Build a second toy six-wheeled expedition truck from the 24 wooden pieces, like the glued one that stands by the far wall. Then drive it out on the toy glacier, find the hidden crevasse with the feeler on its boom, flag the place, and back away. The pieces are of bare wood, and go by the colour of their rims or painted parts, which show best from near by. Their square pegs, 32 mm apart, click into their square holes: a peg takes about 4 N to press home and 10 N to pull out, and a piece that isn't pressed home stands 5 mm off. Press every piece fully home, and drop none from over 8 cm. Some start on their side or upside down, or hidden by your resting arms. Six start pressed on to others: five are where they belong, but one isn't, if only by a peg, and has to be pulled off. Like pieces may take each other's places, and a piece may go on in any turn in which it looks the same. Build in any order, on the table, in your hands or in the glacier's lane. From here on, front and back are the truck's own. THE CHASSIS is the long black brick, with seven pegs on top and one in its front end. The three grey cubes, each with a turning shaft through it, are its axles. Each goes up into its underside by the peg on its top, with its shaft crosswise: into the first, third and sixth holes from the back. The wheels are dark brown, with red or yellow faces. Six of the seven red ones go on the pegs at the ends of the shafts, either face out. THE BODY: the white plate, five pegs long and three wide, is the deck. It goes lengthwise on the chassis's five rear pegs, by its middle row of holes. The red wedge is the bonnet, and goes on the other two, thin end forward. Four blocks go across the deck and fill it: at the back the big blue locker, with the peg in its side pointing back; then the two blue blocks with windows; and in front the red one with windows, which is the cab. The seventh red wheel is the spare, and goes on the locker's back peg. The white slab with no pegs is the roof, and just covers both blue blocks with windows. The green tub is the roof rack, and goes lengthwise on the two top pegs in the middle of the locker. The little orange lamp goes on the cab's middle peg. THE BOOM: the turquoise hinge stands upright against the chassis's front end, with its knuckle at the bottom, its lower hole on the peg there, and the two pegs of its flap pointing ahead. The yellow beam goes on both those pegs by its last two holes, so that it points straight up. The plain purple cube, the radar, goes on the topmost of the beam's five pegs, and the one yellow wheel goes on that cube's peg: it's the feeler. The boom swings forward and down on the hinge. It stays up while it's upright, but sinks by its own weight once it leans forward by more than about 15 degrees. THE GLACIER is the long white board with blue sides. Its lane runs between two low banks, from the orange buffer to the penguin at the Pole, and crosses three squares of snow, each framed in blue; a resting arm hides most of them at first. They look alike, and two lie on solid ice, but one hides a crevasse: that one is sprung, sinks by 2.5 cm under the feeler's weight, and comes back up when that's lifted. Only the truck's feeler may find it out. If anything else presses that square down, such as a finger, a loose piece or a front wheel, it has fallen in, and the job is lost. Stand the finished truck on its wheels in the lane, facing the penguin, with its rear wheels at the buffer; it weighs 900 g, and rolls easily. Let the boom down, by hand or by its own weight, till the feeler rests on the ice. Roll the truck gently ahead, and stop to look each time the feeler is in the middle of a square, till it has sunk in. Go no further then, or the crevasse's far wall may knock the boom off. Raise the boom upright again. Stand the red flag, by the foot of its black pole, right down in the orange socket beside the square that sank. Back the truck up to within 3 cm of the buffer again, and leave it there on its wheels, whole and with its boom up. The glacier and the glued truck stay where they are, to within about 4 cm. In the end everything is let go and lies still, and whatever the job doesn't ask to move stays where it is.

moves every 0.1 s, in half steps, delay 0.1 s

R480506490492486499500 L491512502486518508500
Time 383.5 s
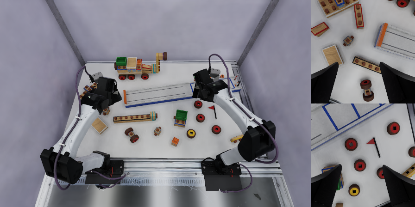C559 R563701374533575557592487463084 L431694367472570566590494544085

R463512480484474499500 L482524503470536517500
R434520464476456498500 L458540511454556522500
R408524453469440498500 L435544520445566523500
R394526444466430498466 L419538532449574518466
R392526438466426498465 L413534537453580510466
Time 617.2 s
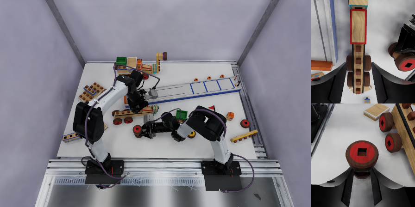C559 R468734337402520500500499600031 L466720366526596506527499404049

R498490501 L510534507
R498490501 L509530508
R498494501 L508524511
R498496501 L508520514
L507520512
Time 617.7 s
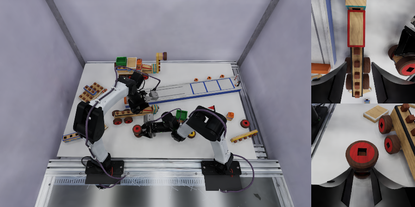C559 R467732337402518500500498600031 L467723366526596506527499404049

L507518510
L505510506
L504502505
hold
hold
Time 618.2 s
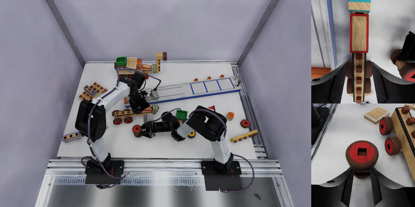C559 R467732337402518499499498600031 L468725367526596505527498404049

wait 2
L500522503
L501538504
L500542503
L498544501
L498536504
L499532506
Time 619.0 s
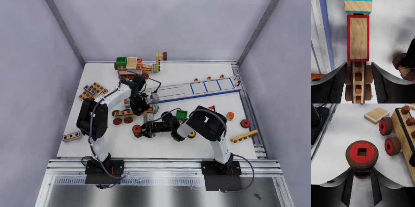C559 R467732337402518499499497600031 L468731367526596504527497404049

L498530504
L498526504
L498518504
L498518504
L497518502
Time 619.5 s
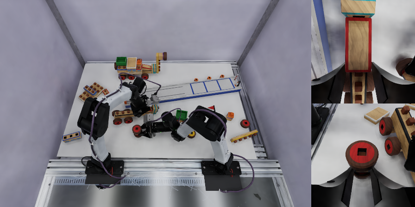C559 R467732337402518499499497600031 L468736367526596505527498404049

L496522501
L496520501
L496514501
L497508500
L497504500501502502492
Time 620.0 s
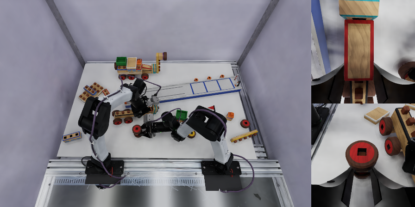C559 R467732337402518499499497600031 L468738367526596505527498404049

L497504500500502500492
L494502499500502500493
L494502499
L496502498
hold
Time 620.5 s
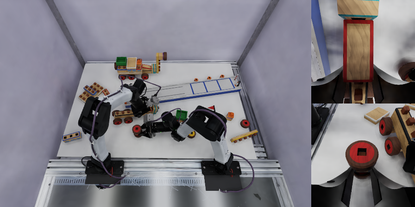C559 R467732337402518499499497600031 L468739367526596505527498404041

L498500501503502500460
L500498503503500500460
L498498501500500500470
L497498500500498500470
L499498498500498500470
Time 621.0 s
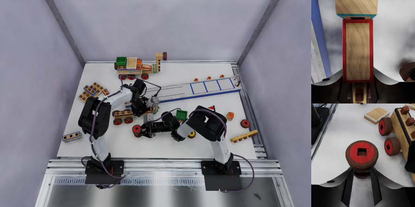C559 R467732337402518499499498600031 L468739367527596505526498403031

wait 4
L499498498500500500514
L499498498500500500509
L497498500500500500508
L500496503
L502494506
L502494506
